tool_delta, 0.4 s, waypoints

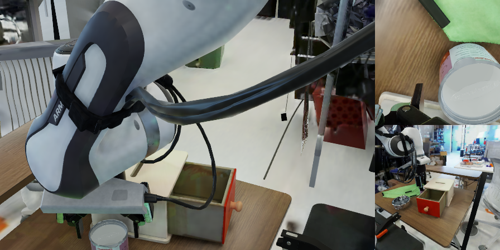R -132 521 558, 0 100 8, -100 0 -1, 90. Camera 571, 0 48 88, 100 0 0

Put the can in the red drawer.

R499500502500499500501
